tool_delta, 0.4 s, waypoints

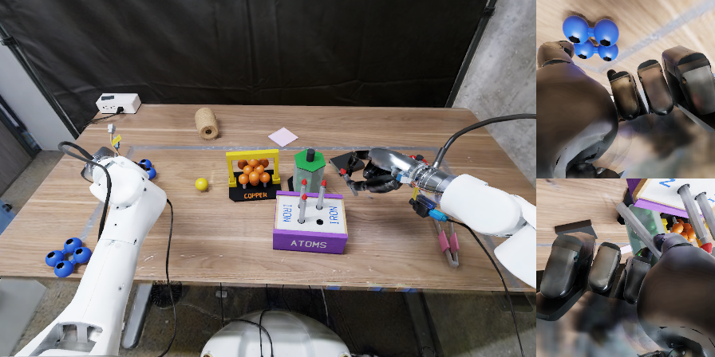R 181 482 447, -63 76 18, -17 10 -98, 8, tips -17 -151 236, -17 -170 237, -3 -138 146, 20 -138 142, 36 -148 131. L -386 550 557, 12 86 50, -97 -1 25, 53, tips -34 136 232, -34 198 232, -6 148 137, 11 154 131, 27 162 117. Camera 631, -1 73 68, 100 1 0

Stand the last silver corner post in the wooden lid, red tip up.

R473533501505474509492t500501500i500500500m500500500 L505514515496501493503t500501500i500499500m500500500r500500500
